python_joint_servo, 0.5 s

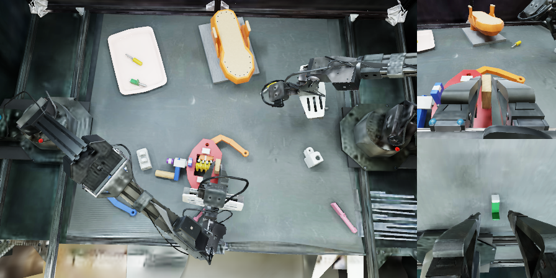R joints -19 -7 45 -5 65 -18, 85 -283 53, 2 -25 -97, 100 5 1, 33. L joints -35 53 -31 64 108 -123, -111 -5 86, 96 -13 -26, -14 -99 1, 14. Camera -284 22 937, 28 0 -96, 2 -100 1
right.servo_j([-0.333, -0.125, 0.779, -0.095, 1.128, -0.317])
right.gripper.move(0.033)
left.servo_j([-0.615, 0.934, -0.536, 1.115, 1.881, -2.144])
left.gripper.move(0.014)

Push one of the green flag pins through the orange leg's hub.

right.servo_j([-0.342, -0.104, 0.790, -0.099, 1.132, -0.321])
right.gripper.move(0.034)
left.gripper.move(0.000)
